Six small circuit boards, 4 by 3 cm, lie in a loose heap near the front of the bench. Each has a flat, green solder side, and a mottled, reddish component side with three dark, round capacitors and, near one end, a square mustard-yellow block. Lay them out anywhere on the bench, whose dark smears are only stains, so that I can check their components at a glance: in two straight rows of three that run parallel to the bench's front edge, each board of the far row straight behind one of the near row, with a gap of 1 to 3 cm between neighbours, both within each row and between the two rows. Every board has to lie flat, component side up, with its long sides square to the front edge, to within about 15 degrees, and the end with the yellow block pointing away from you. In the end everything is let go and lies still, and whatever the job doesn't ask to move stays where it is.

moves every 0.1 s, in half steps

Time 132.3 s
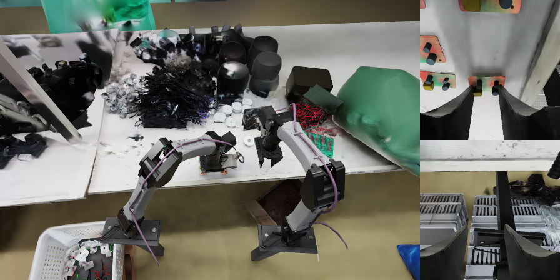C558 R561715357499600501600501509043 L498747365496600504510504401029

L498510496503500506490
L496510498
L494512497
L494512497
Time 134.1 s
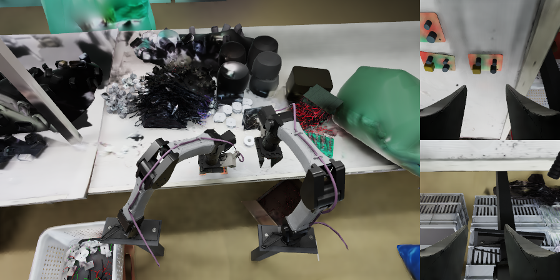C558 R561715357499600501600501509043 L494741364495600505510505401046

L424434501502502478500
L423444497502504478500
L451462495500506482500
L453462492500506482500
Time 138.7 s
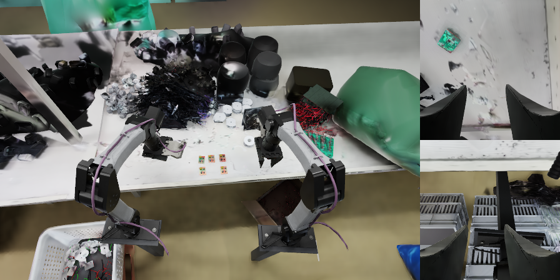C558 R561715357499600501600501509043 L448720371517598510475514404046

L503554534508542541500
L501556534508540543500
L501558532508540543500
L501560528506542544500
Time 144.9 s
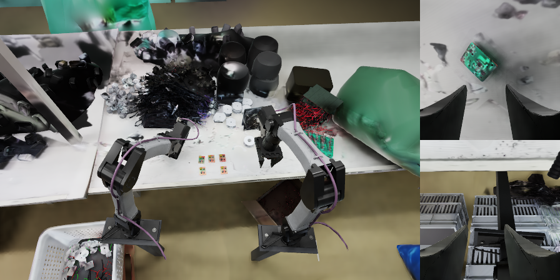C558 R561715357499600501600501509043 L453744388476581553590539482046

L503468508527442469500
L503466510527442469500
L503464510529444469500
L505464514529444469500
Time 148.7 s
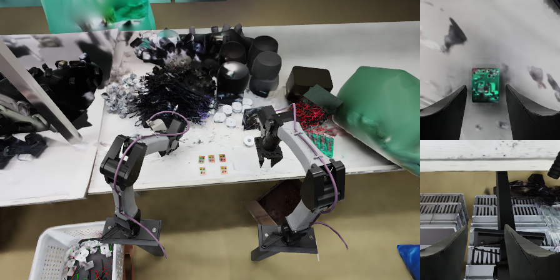C558 R561715357499600501600501509043 L449746394461576552578498562046

L496510502
L500508502
L500510500496504502500
L500510500496504502500
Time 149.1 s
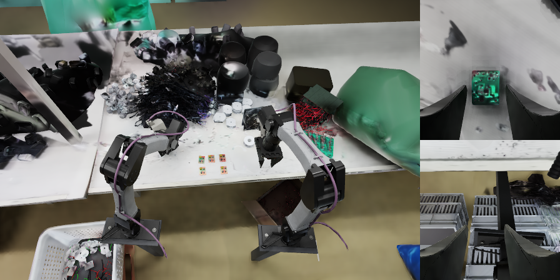C558 R561715357499600501600501509043 L449746394460576552578498562046

L500510498496504502500
L500506498
hold
hold
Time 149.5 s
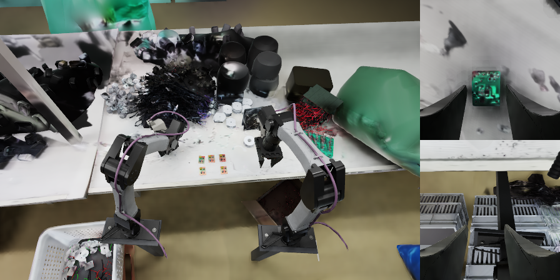C558 R561715357499600501600501509043 L449747394460576552579500561046

hold
hold
hold
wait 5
L502504500498500500473
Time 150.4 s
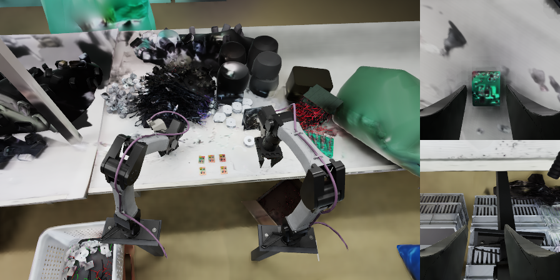C558 R561715357499600501600501509043 L449747394460576552579500561046

L502504500498500498473
L500504498498500500485
L500502496498500500490
L500502496498500500490
L500502496498500500490
R494500503505494506508 L505484506502500498490
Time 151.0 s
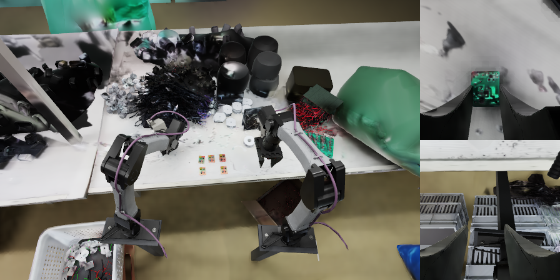C558 R561715357499600501600501509043 L449747395461576552579500561030

R488500505511490513508 L508464515504500498490
R473500509518482524513 L510442517506500495490
R459500512521476532509 L510422519509500493490
R449500513522472536513 L517428508514502481490
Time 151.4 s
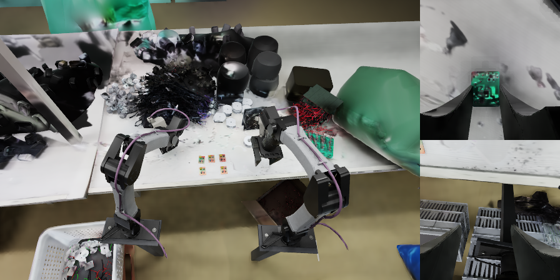C558 R557715360487598512598511517061 L449744394461578548580502560030

R443502512522468538508 L524432504519506466490
R439502510522468540512 L540440494520508456490
R437500510522466540508 L546458475513510452490
R436500508522466540508 L555472465507512451490
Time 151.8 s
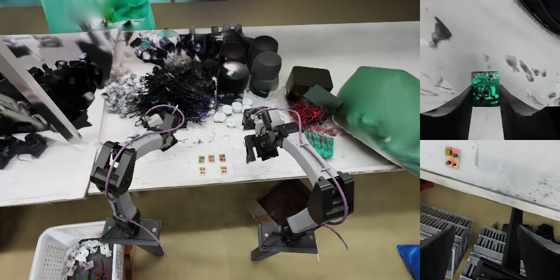C558 R550715363469592522592524530074 L453737395476580555580484558030

R436500506522466540500 L559474464507512449490
R436500504522466540500 L561466468511512447490
R434498504522464540500 L563462470513510445490
R434498502522464540500 L563458470513510443490
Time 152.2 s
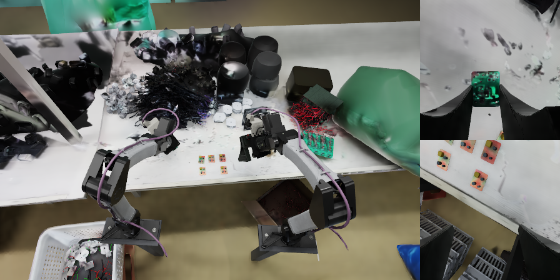C558 R540715368446578530579536550077 L463734391502580560576459551030

R434498502522464540500 L563460470511510443490
R436496500522466540500 L563460468509512443490
R436496498522466538500 L563460466509512445490
R437498496520464538500 L565458464509512445490
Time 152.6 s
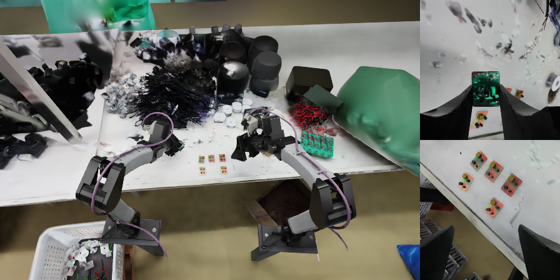C558 R531714372427560534563540567077 L471731388526572564564438545030

R437502496520464538500 L563458464509512445490
R435510494518462536500 L563458462507514443490
R437520490513462535500 L564460460507514443490
R436522486511462535500 L564460458505514445490
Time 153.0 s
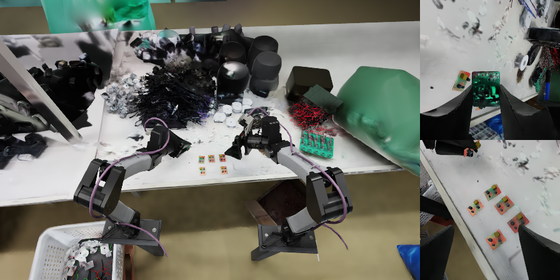C558 R523712377413537531544535583077 L480726386547558567546419537030

R434520484511462535500 L562460456503514445490
R436520480507462535500 L562462454503516445490
R438524480505462534500 L565468449501518446490
R446528477501462530500 L561484448495518450490
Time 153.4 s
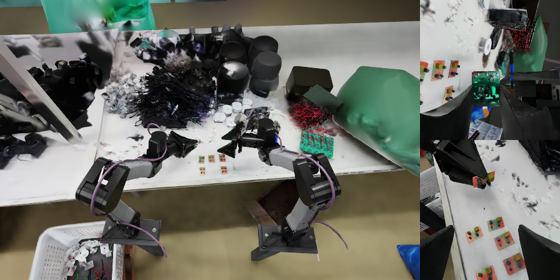C558 R513710380403513521523524594077 L488718384564535569523406526030

R453532474497466526500 L553494451492518455490
R465532471492472519500 L540496458491514465490
R469530471487478509500 L529500463489512473490
R470526477486482505500 L523496466494510476490
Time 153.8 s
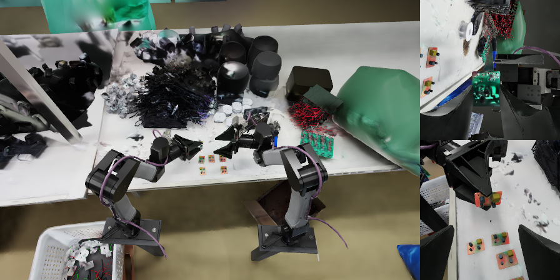C558 R509712379400502510510522597077 L494717382572522566507403525030

R468520483490486505500 L519496470496510478490
R475516490492490503500 L515500470494510484490
R475512494494492501500 L511502473493508491490
R474506499498494500500 L510498475495508494490
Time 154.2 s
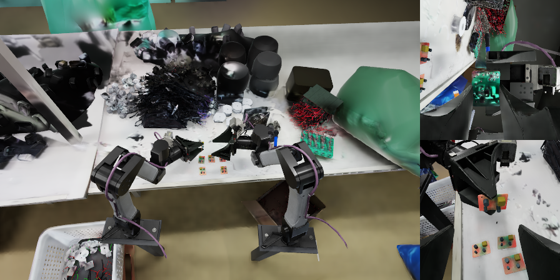C558 R506713377400500506506524597077 L495717381574518564501403526030

R470508499 L508496477498506496490
R470510501 L508496477498506496490
R476512502 L508498477498506498490
R482512504 L506496481
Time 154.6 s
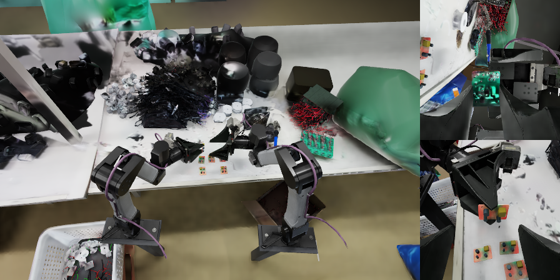C558 R504712376400500504504523597077 L496718379576519563501404528030

R486514503 L505492489
R486514505 L501488494
R490512503 L500488498
R494506503 L500490498
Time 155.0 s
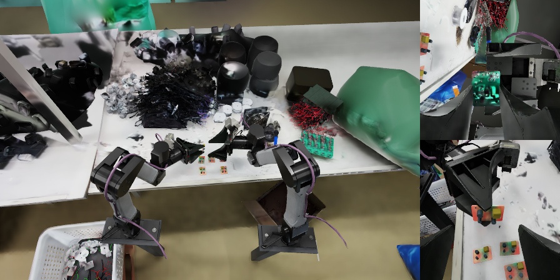C558 R502714377400500503503525597077 L496717378576518562501404527030

L500494500
hold
hold
hold
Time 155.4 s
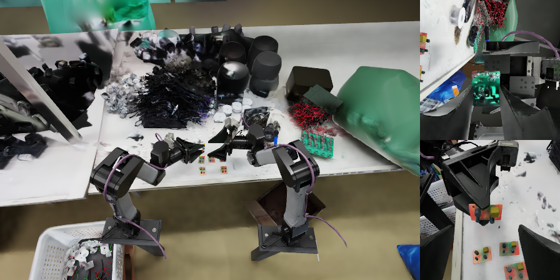C558 R502714377400500504504525597077 L496717378576518562500404527030

hold
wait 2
R490498501500500502500
R482496500
R478496500498500504500
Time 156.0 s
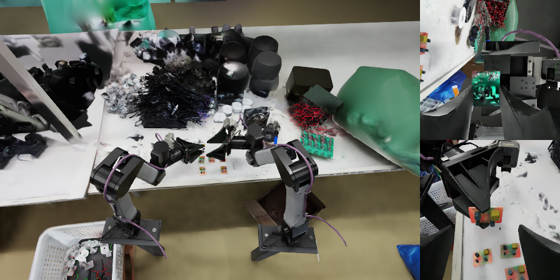C558 R500714377400500503503526597077 L496717378576518562501404527030

R486494501
R488496503
R488496503
R488496503
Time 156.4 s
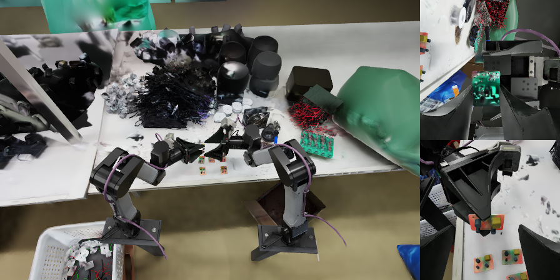C558 R498714377400499503503526596077 L496717378576518562501404527030

R488496503
R490498503
R490498503
R492500503
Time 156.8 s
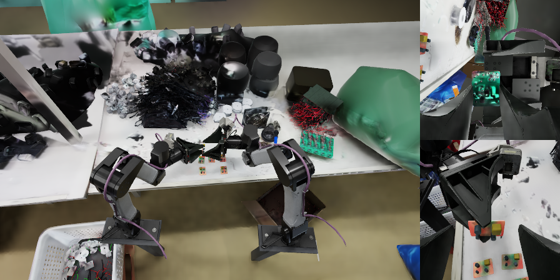C558 R496714377400499503503526597077 L496717378576518562501404527030

R496500502
hold
hold
hold
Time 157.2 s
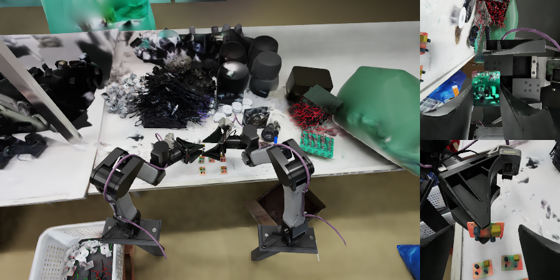C558 R496714377400499504503526597077 L496717378576518562501404527030

R500500500502500500460
R500500500502500500460
R500500500502500500460
R500500500502500500477
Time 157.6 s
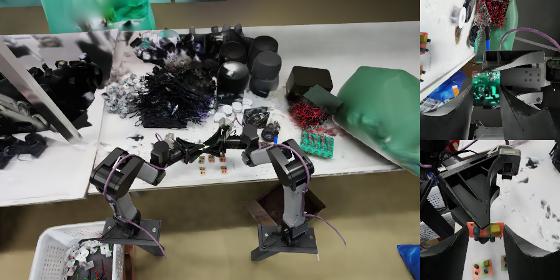C558 R496714377400499504503526597040 L496717378577518562501404527030

R500500500502500500478
R500500500500500500478
R500500500500500500478
L500500500502500500516
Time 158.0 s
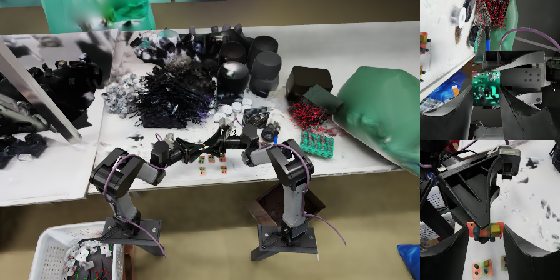C558 R496714377400499504503526597040 L496717378577518562501404527030

L500500500502500500516
L500500500500500500511
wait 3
R508500499 L490500501
R514500501 L480500502
R522502498501498494490 L464498498
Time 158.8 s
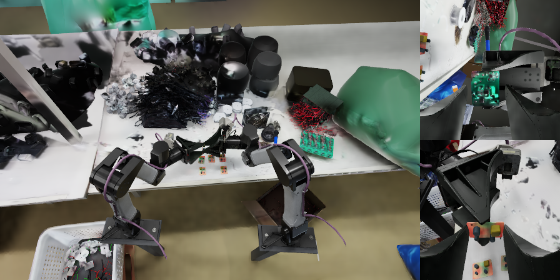C558 R496715377400499504503527596040 L495716378576518562500404527045

R528504495503498488490 L451496491
R525502492510494475490 L451484467502502498500
R523494492521490468490 L457466446
R514466503536490482490 L473478448
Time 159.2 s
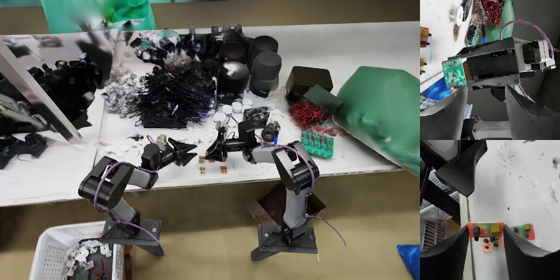C558 R499723374402519500508538592040 L488712373576516563499403525045

R505452514547488491490 L473476448
R507470511537490486490 L468480443
R509482505530490479490 L463470431
R503474508531492489490 L475472452
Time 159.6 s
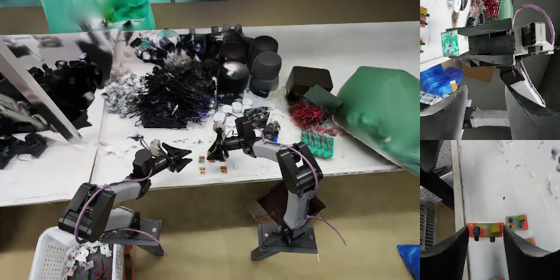C558 R501724373405531497508532594040 L484708365576517563499404527045

R499470508535490489490 L475474452
R500474502528490481490 L471484445498502500500
R500478502526490479490 L466476439
R499480506530488475490 L473472450
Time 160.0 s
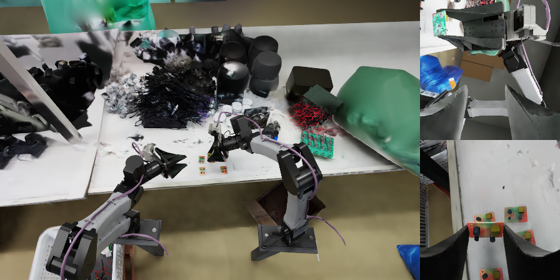C558 R502726372411546494506525596040 L479701355576515563498403524045

R503488506529488469490 L480484460
R502496504531486463490 L490500477
R505504506528486461490 L495506488
R507514505526488457490 L498512496
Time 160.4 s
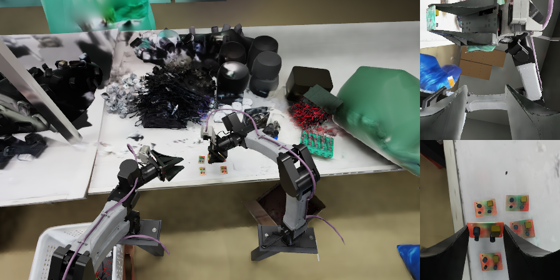C558 R502726369424565492504516599040 L477698351577512563498402522045

R509524507524488455490 L498516498
R511534505520490454490 L498516500
R513534505517490452490 L496516500
R513532505517490452490 L498514498
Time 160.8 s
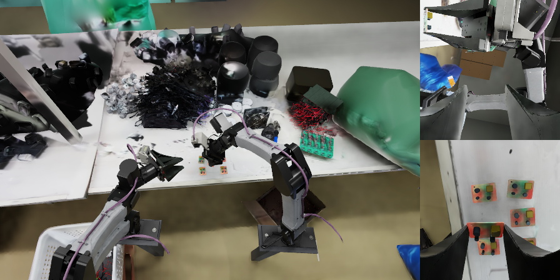C558 R503731367444583492500509600040 L477699351577513563498403522045

R513530505517490452490 L500512498
R513530505515490452490 L500506498
R515530505515492452490 L500504500
R515530505515492452490
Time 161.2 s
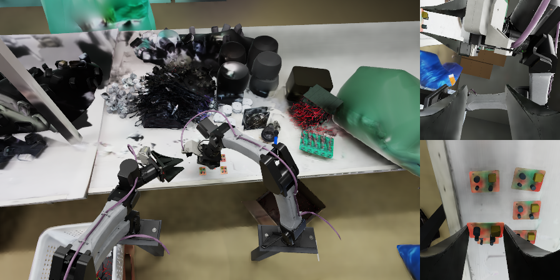C558 R504736366469595495494504600040 L477700351577514562498403524045

R514528503515492452490
R515524505516492454490
R513522507514494456490
R511526511511498471490
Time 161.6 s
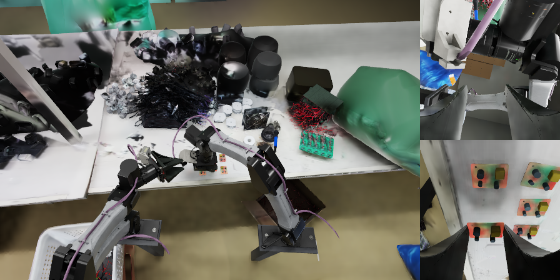C558 R505740364493600499488501599040 L477700351577514562499403524045

R507530511508500483490
R509528509505504491490
R507526505504504496490
R502522502
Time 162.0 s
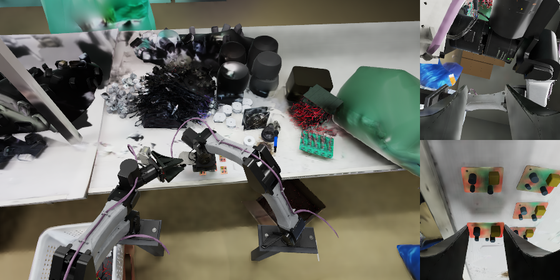C558 R506743366498600502488497599040 L477700351577514562499403524045

R506526495
R509532491496504496490
R509538489496504496490
R511538487494504497490
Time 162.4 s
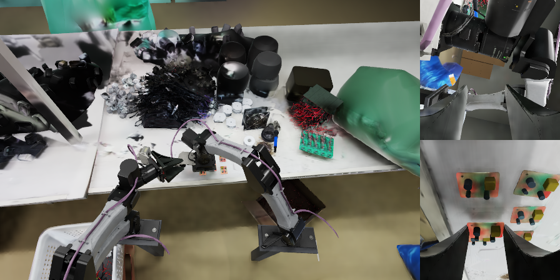C558 R505744367497600503488496599040 L477700351577514562498403524045

R511532487494504497490
R511524489496504496490
R509520489496504496490
R509520489496504496490
R509518489496504498490
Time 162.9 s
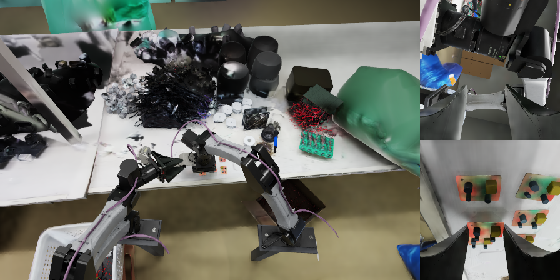C558 R506746367498600503488497599040 L477700351577514562498403524045

R509518489
R507514489
R503508494
R500504498
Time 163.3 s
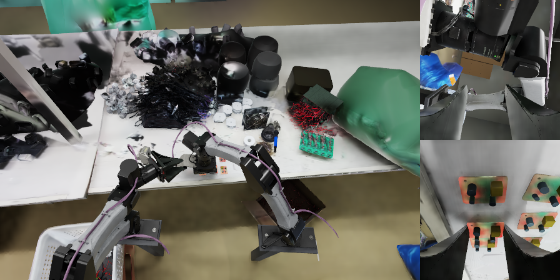C558 R507748366499600502489498599040 L477700351577514562498403524045

hold
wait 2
R500504498500498498490
R500508498
R500508498
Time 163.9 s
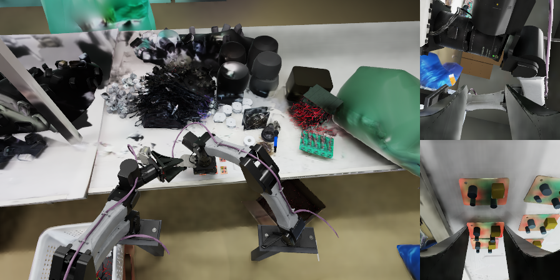C558 R507749365500600502489498599040 L477700351577514562498403524045

R500508500
R500504500500500498515
R500502500500500498515
R500502500500500498513
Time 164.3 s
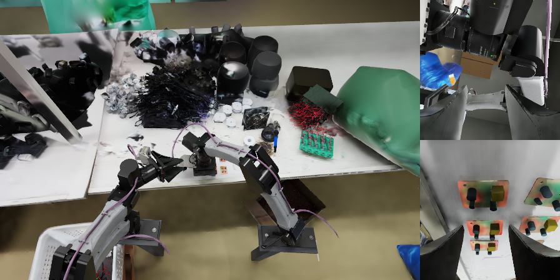C558 R507749365500600502489498599054 L477700351577514562498403524045

hold
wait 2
R489482507502498502500
R479464516507498505500
R481446514507500507500
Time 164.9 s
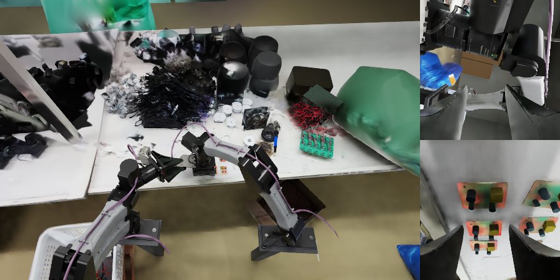C558 R506749366501600502489498599054 L477700351577514562498403524045

R489428511507500507500
R516434498505500506500
R537438488507500505500
R560438476507500505500
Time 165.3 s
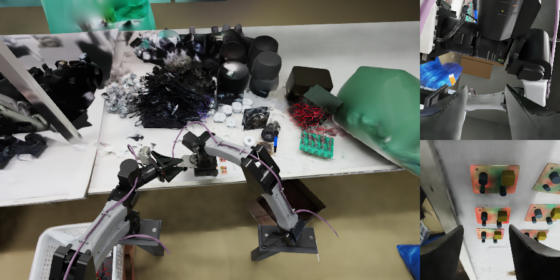C558 R510745362503600499489501599054 L477700351577514562498403524045

R572438475507500507500
R574442477509500507500
R554452493507500507500
R554456493507498507500
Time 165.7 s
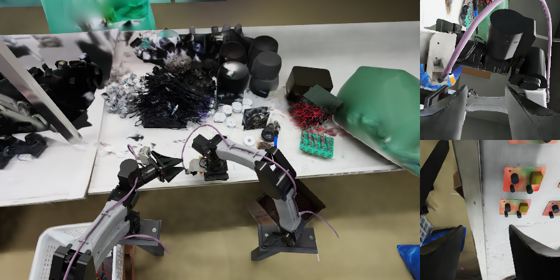C558 R520741356504600499489501599054 L477700351577514562498403524045

R563460486507498507500
R578456474507498505500
R553456491509498507500
R553456491509498509500
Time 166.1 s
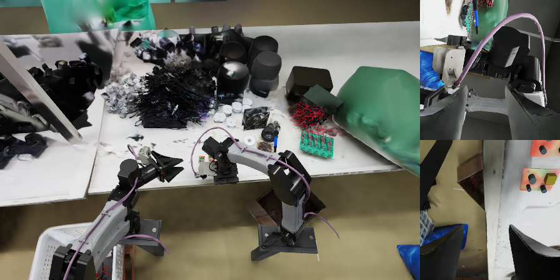C558 R530738351504600498489502599054 L477700351577514562498403524045

R563460486509498507500
R578458478507498507500
R576456479509498507500
R578458476509498507500
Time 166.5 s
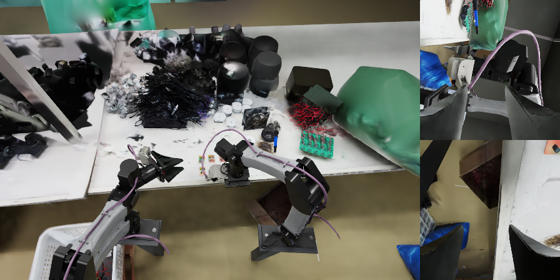C558 R540735347503600499490501599054 L477700351577514562498403524045

R576462475507498505500
R555470485507496505500
R549472485504496504500
R549476483504496504500
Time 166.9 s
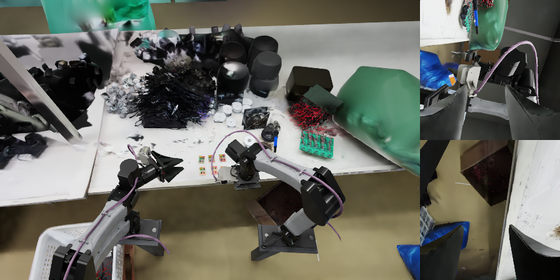C558 R549731343502600500490500599054 L477700351577514562498403524045

R551476483504498504500
R543476486507498505500
R537480488504498504500
R531482489
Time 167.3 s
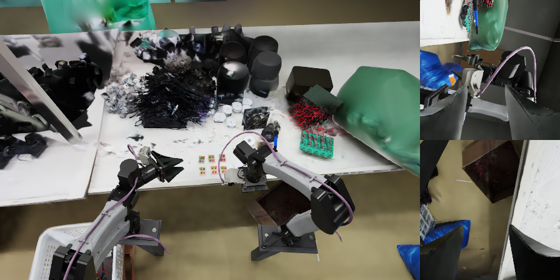C558 R555729340502600500490500599054 L477700351577514562498403524045

R524486494
R522486494504498504500
R523486492504498504500
R527484491504498504500
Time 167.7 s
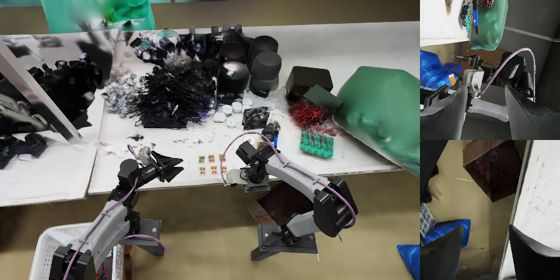C558 R557729340502600500489500599054 L477700351577514562498403524045

R527484491504498504500
R524486494504498504500
R516488494
R514490497
